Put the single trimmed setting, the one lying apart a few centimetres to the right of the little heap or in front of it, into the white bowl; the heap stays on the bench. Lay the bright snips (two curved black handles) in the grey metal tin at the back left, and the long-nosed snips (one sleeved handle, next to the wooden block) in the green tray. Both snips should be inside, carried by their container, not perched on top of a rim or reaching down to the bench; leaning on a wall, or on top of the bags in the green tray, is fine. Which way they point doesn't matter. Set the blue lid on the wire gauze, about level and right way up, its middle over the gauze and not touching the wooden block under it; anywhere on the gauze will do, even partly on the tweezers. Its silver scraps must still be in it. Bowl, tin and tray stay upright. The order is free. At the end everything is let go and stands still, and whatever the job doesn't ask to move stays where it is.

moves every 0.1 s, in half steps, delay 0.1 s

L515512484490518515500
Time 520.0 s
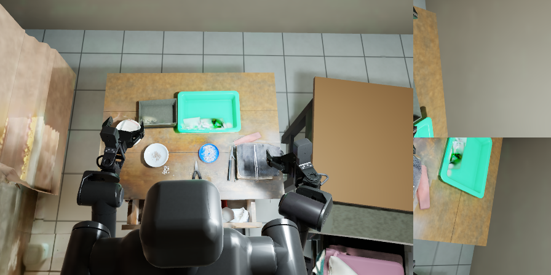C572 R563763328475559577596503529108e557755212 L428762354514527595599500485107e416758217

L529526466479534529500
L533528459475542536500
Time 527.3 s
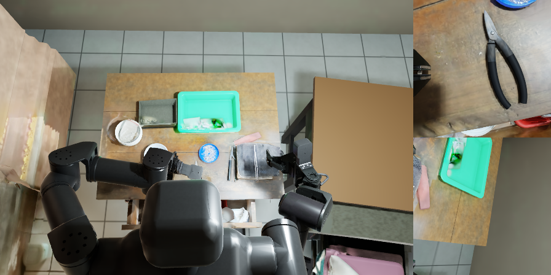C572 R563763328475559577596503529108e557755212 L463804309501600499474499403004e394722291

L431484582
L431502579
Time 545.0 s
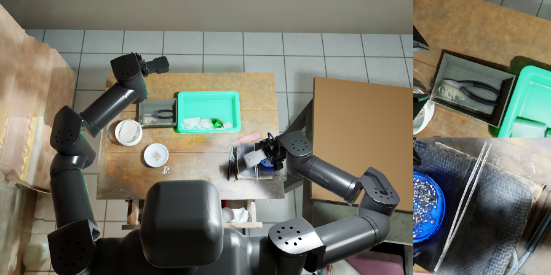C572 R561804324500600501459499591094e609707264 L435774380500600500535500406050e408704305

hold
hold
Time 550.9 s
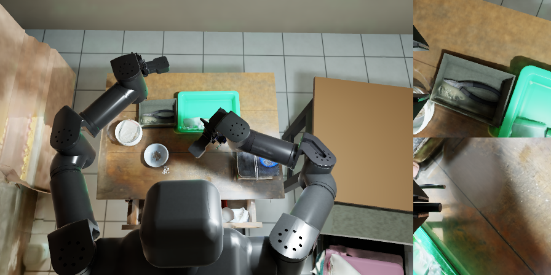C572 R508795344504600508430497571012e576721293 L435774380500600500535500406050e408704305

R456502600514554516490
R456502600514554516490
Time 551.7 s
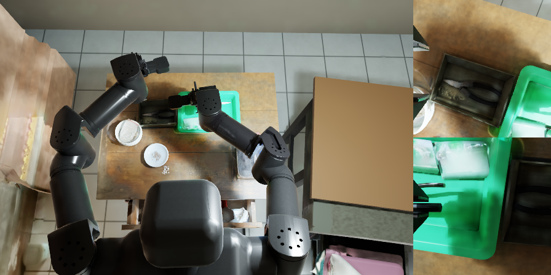C572 R493799380496597524486475596012e544726299 L435774380500600500535500406050e408704305

R500536500
R499526494
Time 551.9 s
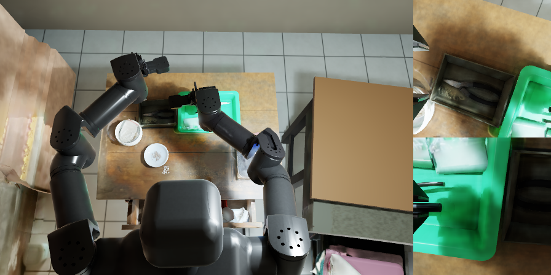C572 R493803381496597525487475596012e541727299 L435774380500600500535500406050e408704305

R498516496
R499512497
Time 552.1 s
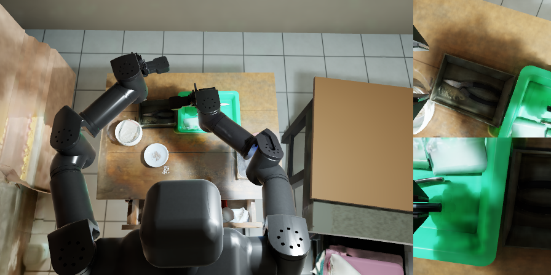C572 R493805381496597524487475596012e540727299 L435774380500600500535500406050e408704305

R498506499
R497506498
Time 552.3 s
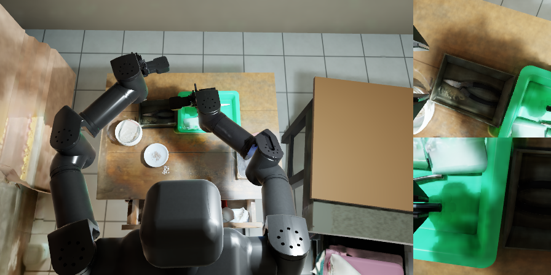C572 R493805381496597524487475596012e540727299 L435774380500600500535500406050e408704305

R497504498
R498504496
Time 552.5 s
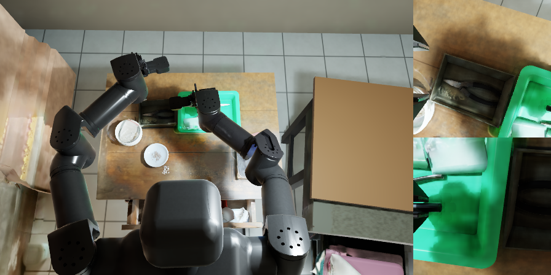C572 R493805381496597524487475596011e539727299 L435774380500600500535500406050e408704305

R498504496
R498504499
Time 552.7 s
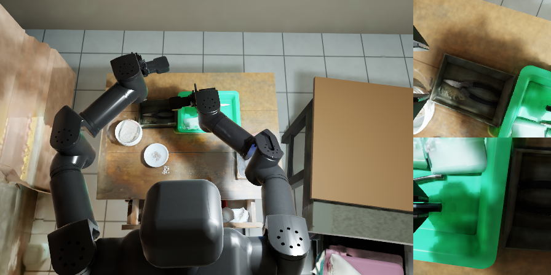C572 R493806381496597524487476596011e539727299 L435774380500600500535500406050e408704305

R500502500
hold
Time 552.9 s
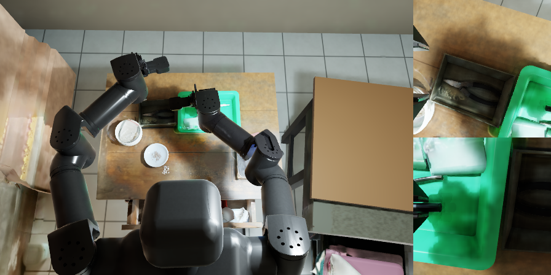C572 R493806381496597524487476596011e539727299 L435774380500600500535500406050e408704305

hold
R500500500500500500514
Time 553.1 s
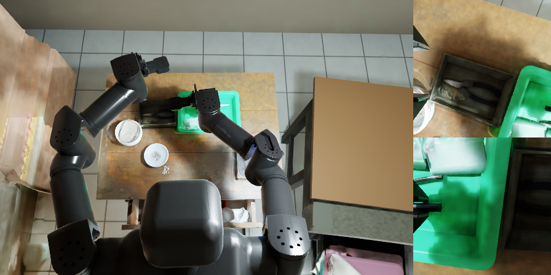C572 R493806381496597524487476596011e539727299 L435774380500600500535500406050e408704305

R500500500500500500508
R500500500500500500506
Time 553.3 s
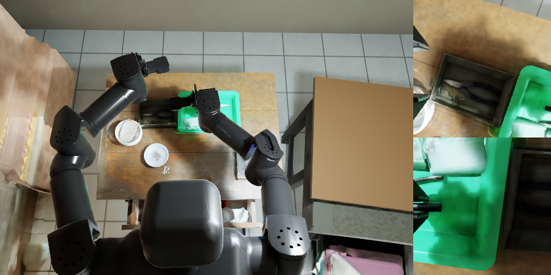C572 R493806381496597524487476596015e539727299 L435774380500600500535500406050e408704305

hold
hold
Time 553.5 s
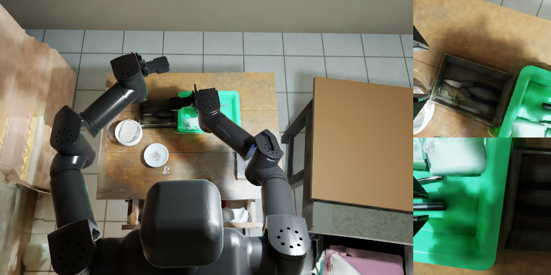C572 R493806381496597524487476596019e539727299 L435774380500600500535500406050e408704305

hold
R504474493
R509448486
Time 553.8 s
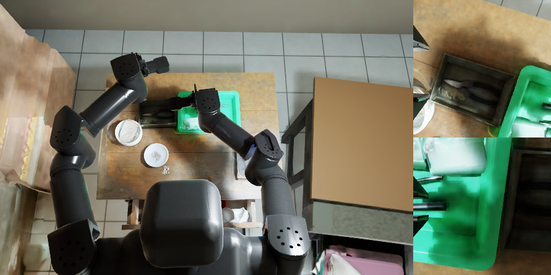C572 R493805380496597524487476596019e540727299 L435774380500600500535500406050e408704305

R522428473
R529418462
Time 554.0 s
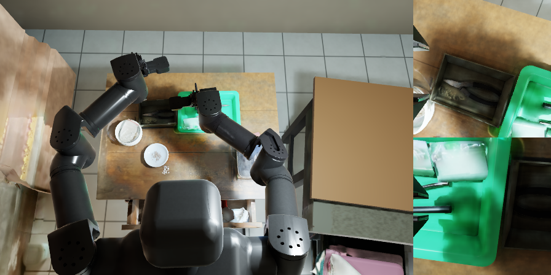C572 R494800378496597523487477596019e546727299 L435774380500600500535500406050e408704305

R534426458
R532438457
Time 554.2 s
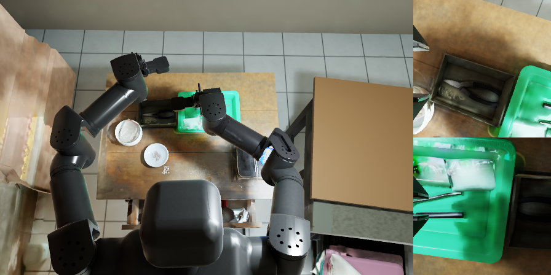C572 R497792373496597523487476596019e554727298 L435774380500600500535500406050e408704305

R527456465
R521468475
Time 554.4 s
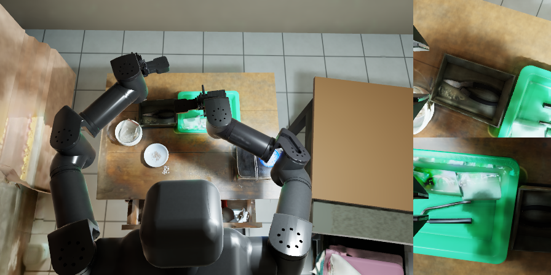C572 R500786369496597523487476596019e560726297 L435774380500600500535500406050e408704305

R512484489
R504494500
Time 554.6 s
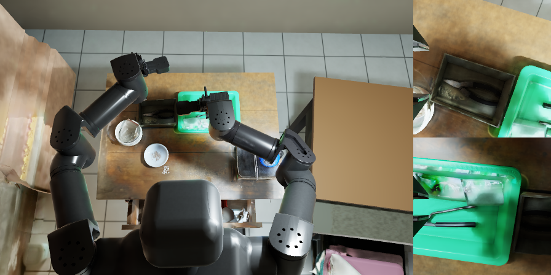C572 R502784367496597524487476596019e563725297 L435774380500600500535500406050e408704305

hold
hold
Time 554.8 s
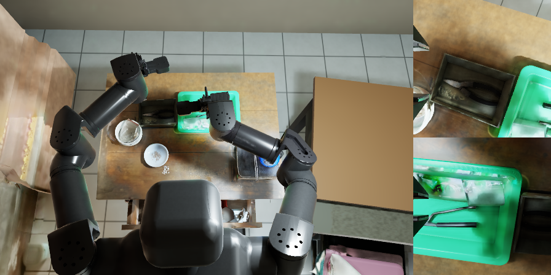C572 R502783366496597524487476596019e563725297 L435774380500600500535500406050e408704305

hold
hold
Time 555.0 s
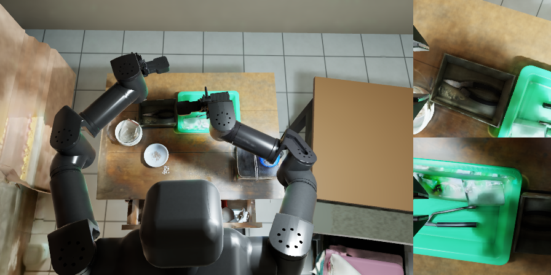C572 R502783366496597524487476596019e563725297 L435774380500600500535500406050e408704305

hold
hold
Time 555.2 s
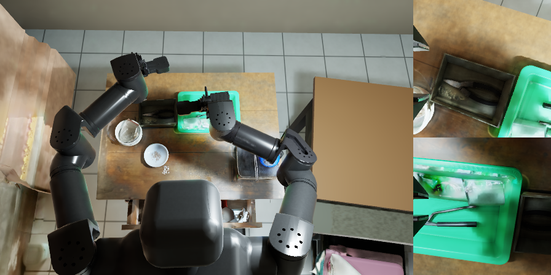C572 R502783367496597524487476596019e563725297 L435774380500600500535500406050e408704305

hold
hold
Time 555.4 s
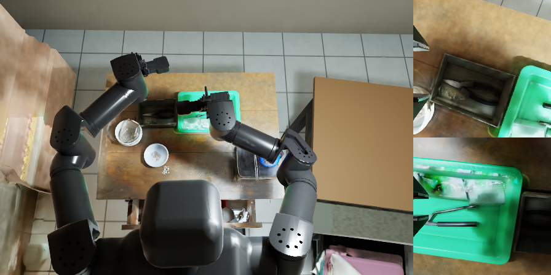C572 R502783367496597524487476596019e563725297 L435774380500600500535500406050e408704305

hold
hold
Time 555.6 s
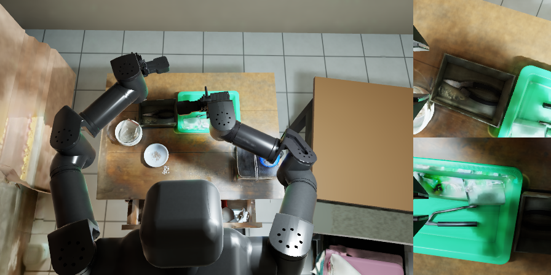C572 R502783367496597524487476596019e563725297 L435774380500600500535500406050e408704305

hold
hold
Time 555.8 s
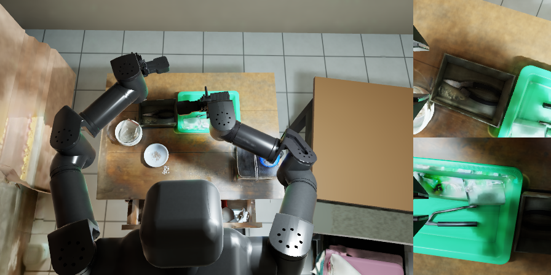C572 R502783367496597524487476596019e563725297 L435774380500600500535500406050e408704305

done
